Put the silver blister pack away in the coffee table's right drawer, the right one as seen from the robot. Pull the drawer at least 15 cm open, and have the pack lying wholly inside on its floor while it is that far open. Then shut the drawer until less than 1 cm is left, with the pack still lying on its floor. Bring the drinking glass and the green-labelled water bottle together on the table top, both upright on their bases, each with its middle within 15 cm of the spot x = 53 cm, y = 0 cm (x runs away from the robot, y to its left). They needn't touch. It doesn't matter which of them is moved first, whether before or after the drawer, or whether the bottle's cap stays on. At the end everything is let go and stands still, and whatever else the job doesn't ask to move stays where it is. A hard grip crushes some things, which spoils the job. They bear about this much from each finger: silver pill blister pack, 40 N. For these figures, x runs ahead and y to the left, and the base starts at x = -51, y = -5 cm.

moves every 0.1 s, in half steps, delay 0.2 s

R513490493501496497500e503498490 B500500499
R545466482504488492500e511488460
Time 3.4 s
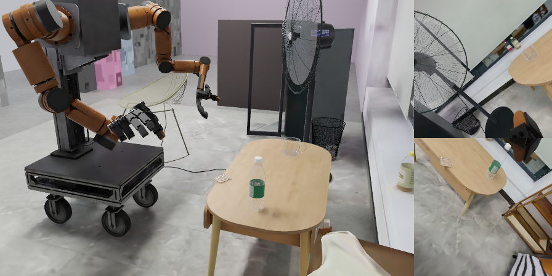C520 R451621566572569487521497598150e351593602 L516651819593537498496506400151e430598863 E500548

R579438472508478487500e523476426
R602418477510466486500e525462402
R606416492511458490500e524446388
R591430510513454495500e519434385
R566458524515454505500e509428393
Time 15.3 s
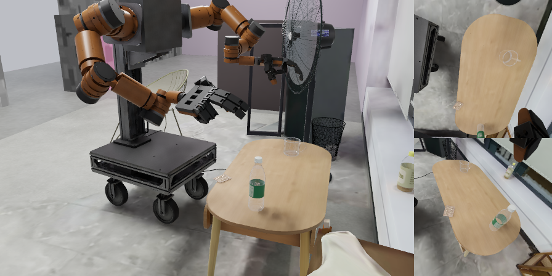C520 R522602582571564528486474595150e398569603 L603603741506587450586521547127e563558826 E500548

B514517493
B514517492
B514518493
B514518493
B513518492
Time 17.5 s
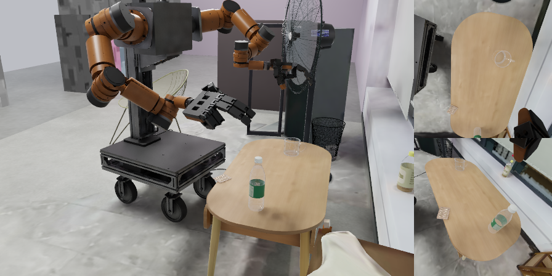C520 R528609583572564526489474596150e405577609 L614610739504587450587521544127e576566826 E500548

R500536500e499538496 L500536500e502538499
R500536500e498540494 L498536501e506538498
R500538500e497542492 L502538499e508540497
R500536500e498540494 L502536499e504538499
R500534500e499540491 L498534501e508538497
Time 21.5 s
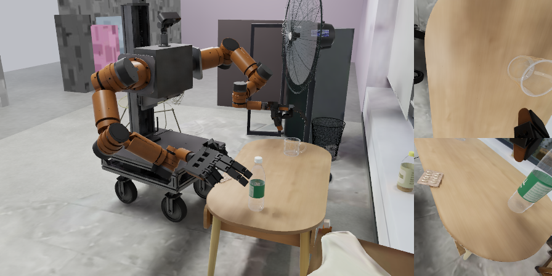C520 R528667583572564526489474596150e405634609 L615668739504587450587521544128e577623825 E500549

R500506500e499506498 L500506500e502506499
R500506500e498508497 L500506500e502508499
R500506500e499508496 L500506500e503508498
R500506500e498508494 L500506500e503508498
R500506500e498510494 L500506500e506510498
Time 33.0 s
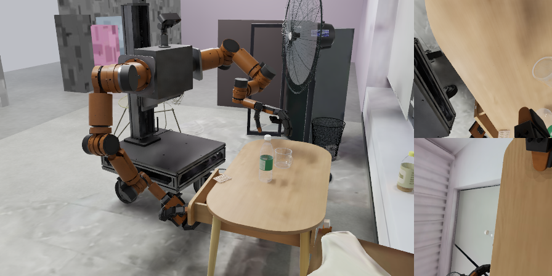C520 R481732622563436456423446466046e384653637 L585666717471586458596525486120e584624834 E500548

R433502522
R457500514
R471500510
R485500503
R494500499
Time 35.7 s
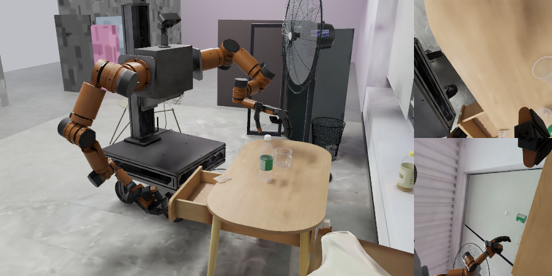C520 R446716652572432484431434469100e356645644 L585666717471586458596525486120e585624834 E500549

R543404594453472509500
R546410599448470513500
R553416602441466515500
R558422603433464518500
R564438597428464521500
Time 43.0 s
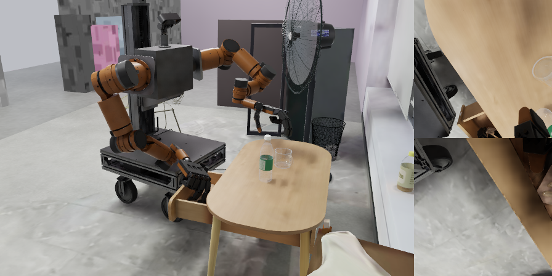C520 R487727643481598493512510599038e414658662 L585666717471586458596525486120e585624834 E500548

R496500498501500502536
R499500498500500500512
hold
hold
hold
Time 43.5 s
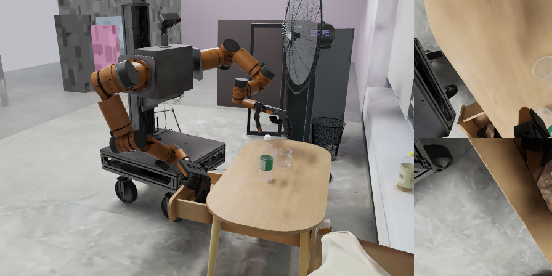C520 R487727643481598493512510599074e414658660 L585666717471586458596525486120e585624834 E500548

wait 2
R500476500
R500452500
R502418499
R502392499
R487396506
R471408514
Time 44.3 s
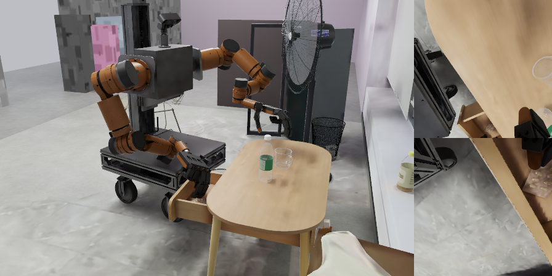C520 R487710643480598492512510599073e412657656 L585666717471586458596525486120e585624834 E500548

R427448534502494496500
R390484551504490495500
R371512551505486497500
R367526549506482494500
R370550540509474492500e340480478
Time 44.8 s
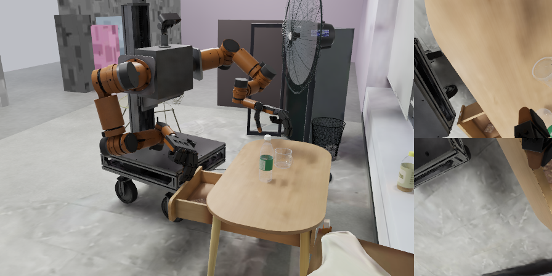C520 R466698653485599494505507600073e398657650 L585666717472586458596525486120e585624834 E500549

R377572531512466490500e338460461
R392592521517460489500
R413606521520452487500
R442592524518450488500
R466576528517452489500
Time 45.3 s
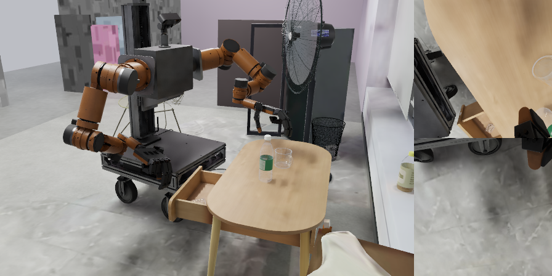C520 R437718663500600507472493596073e368650640 L585666716471586458596525486120e585624833 E500549

R485548524513466491500
R493528519508476494500
R497512509503488498500
hold
hold
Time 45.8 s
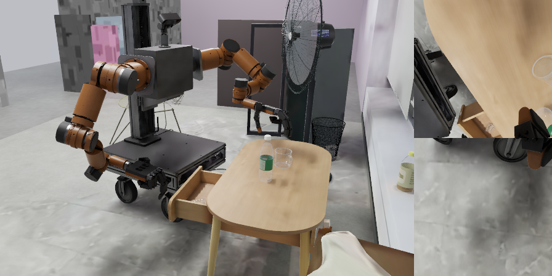C520 R432730669503598518446486583073e367645631 L585666716471586458596525486120e585624833 E500548

hold
hold
R512516497502500499540
R522532493502500499540
R537526487500500500540
R549516484500500500537
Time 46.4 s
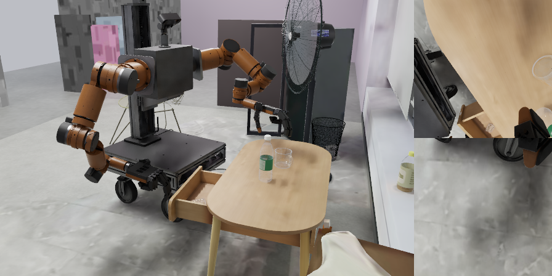C520 R434733668503598519446486583113e369646631 L585666716471586458596525486120e585624833 E500548

R573506473499500498520
R594500464
R603498460
R606498461
R606496461
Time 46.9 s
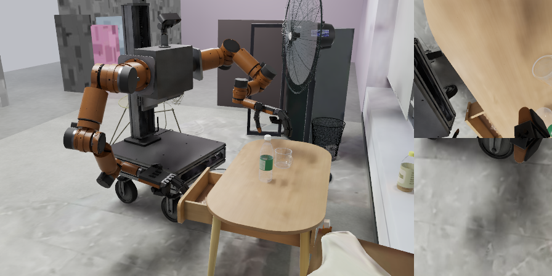C520 R455735661503598519445486583150e378647628 L585666716471586458596525486120e585624833 E500548

R605496459
R586498467
R567498474
R545498485
R529498490
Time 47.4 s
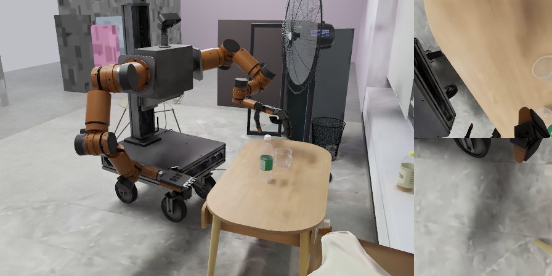C520 R479735652503598519445486583150e390647623 L585666716471586458596525486120e585624833 E500548

R514500496
hold
hold
hold
R478500507
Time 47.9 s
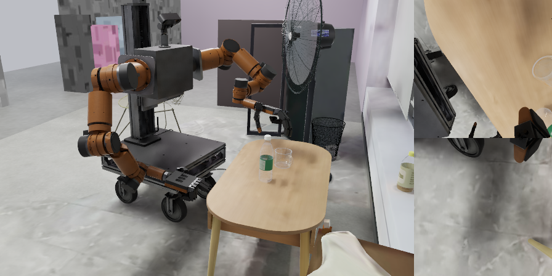C520 R483735650503598519445486583150e392647623 L585666717471586458596525486120e585624833 E500548

R458500513
R444502520
R438500522
R452500518
R469502511
R484502505
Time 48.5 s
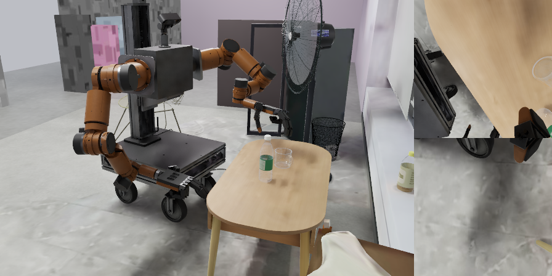C520 R470734655504598519445486583150e387647624 L585666717471586458596525486120e585624834 E500548

R496500501
R500500500
hold
hold
hold
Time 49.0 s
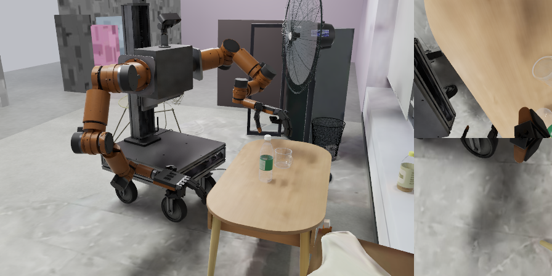C520 R468735656504598519445486583150e385647624 L585666717471586458596525486120e585624833 E500548

hold
hold
hold
hold
hold
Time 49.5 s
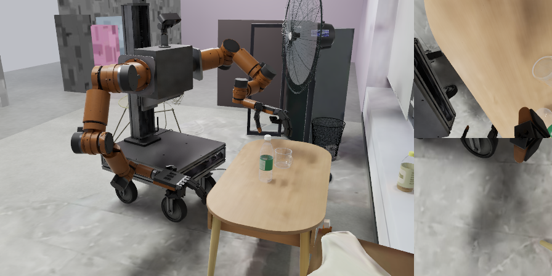C520 R468735656504598519445486583150e385647624 L585666717471586458596525486120e585624833 E500548

hold
hold
hold
hold
hold
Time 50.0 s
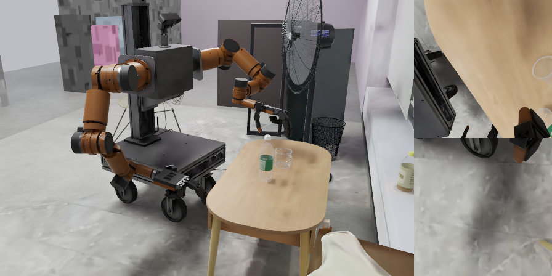C520 R468735656504598519445486583150e385647624 L585666717471586458596525486120e585624833 E500548

done
